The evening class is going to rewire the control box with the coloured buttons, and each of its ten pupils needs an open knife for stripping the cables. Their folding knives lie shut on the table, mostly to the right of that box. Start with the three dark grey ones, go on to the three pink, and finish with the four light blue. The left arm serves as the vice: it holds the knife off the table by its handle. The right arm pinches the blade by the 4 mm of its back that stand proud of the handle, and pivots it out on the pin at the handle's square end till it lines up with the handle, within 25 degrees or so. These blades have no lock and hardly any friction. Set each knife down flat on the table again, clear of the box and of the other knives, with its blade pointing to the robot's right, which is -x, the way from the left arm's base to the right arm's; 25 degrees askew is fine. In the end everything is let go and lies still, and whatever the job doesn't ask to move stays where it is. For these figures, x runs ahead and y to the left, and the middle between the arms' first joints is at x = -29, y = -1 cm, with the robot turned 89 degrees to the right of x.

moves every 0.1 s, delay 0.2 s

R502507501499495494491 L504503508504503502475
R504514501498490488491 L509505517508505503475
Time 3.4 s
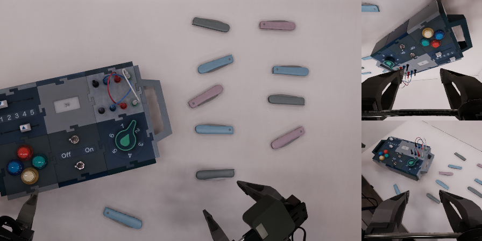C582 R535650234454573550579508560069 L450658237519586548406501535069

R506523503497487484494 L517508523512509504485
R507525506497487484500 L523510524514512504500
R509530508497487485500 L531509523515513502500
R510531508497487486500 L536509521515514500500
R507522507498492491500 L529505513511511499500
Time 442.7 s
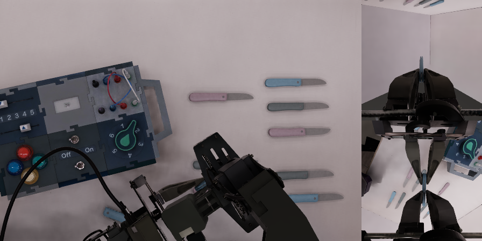C582 R533661241499600500446499584009 L530664237584503554446501584008

R500502502
R500502502 L500503498
R500502501 L499503499
R500502501 L499503499
R502494502501500501500 L499503499
R504485502503501502500 L499504499
R505478502506501503500 L499504499
R506474503507501504500 L499504499
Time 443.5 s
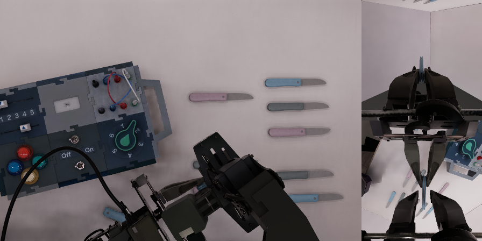C582 R533660241498600501446498584026 L531662238584501554446501584008

R505486503504501502482 L499503499
R503497504500501500482 L499504499
R502502504499501499490 L499504499
R502504504 L499503498
R501505505499501499500 L499504498
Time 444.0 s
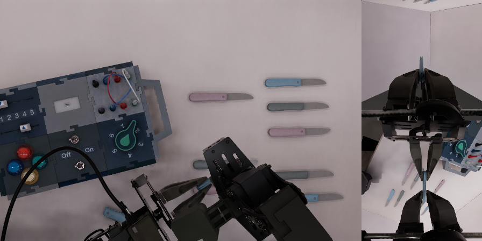C582 R534654241495600506446492584007 L531662238584501554446501584008

R501504504 L499504498
R501503504 L499503498
R501501504 L500503498
R501501504 L499503499
R501501505 L499503499
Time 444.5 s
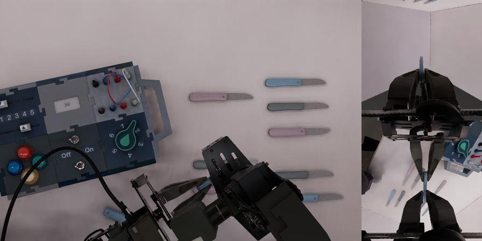C582 R534656241496600504446494584006 L531662238584501554446501584008

R501501504 L499503499
R501501504 L499503499
R501501504 L500502498
R501501504
R501501504
R501501504
R501501504 L499502499
R501500504 L499502499
R501499504
R500499502 L499502500
L499502499
R499499502
hold
hold
R499498502
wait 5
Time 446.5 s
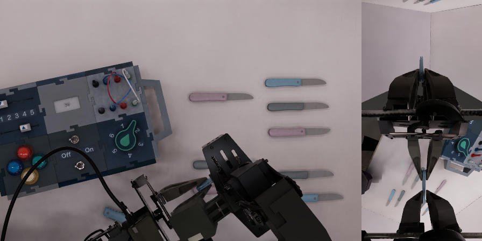C582 R534656242496600504447494584006 L531663237584501554446501584008

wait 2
R499503498499500500500
R498505497498500499500
R498507497497500499500
R498510498497500498500
R499508498
R499508499498500499500
R499508498497500499500
R499509497497500498500
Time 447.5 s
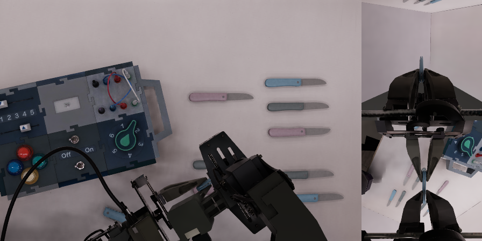C582 R534659242498600501447498585006 L531663237584502554446501584008

R499508497497500498500
R499506497498500499495 L501497501
R500505498499500499495 L501497501
R500504497 L502496500
R500504497 L501497501
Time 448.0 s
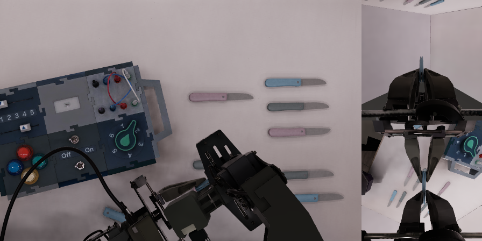C582 R534661242500600499447501585005 L530664237584503554446501584008

R500504497 L501497500
R500504497 L502497500
R501505497 L501496501
R501504497 L501497500
R500504497 L501497501
R500504497 L501497500
R500504497 L501497500
R500504497 L502496500
R500504497 L501497500
R501504496 L501496501
R500501497 L501496501
R500499497500500500496 L502496500
R500498498 L501497501
R501498497501500501500 L502496500
R500497497 L502496500
R499496496 L501497501
R500500500 L502498500
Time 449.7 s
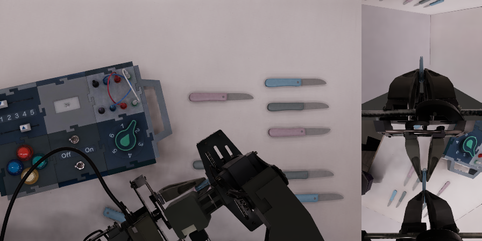C582 R534660242499600500447500585001 L530664237584503554446501584008

R500500500 L502498499
L502498500
L501499500
R499498500501500500508 L502498500
R498497499 L502498500
R500492500502500501500
R502488502504500502500
R505484504505501503500 L502499500
R507483505506501503500
R509485506505501503500 L500504500
R509488506505500502508 L500505499
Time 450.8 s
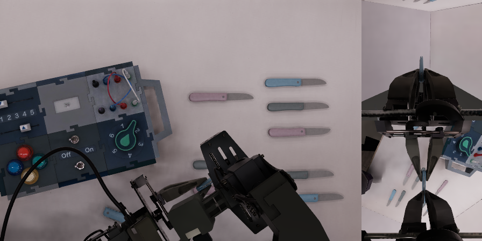C582 R534657242497600503447496585002 L531662238584500554446501584008

R507492505504500501500 L500505499
R505495504 L500505500
R503497502 L500506499
R503497501 L500505499
R503497501 L500504499
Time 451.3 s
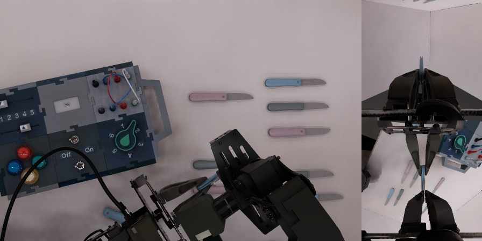C582 R536654244495600506448492585002 L531662238584500554446501584008

R502498501 L500504499
R502498501 L500504499
R502498501 L500504499
R502498501 L500504499
R501498501 L500504499
R501498501 L500503499
L500503499
L500503499
L500503499
L500503499
L500503500
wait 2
L500502499
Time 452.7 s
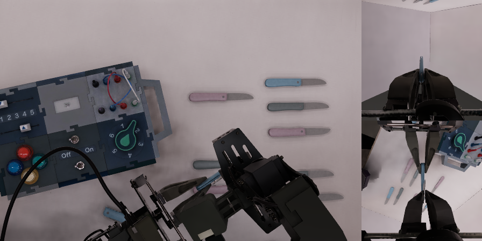C582 R537653244495600507448491585002 L531662238584501554446501584008

L500502499
hold
L500503499
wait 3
R499500499499500500516
R500500500499500500516
R499500500500500500510
L499497501
hold
L500498501
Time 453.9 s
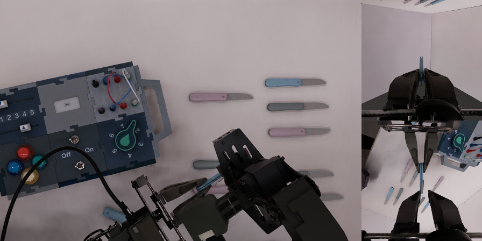C582 R537653244494600508448490585017 L531664237584502553447501585008

L499498501
R498504498498500499500 L500498501
R495506496497500498500 L500498501
R495508496497500498500 L499497501
R495508497497500498500 L499497501
R496508497497500498500 L500498501
R495507497497501499500 L500498501
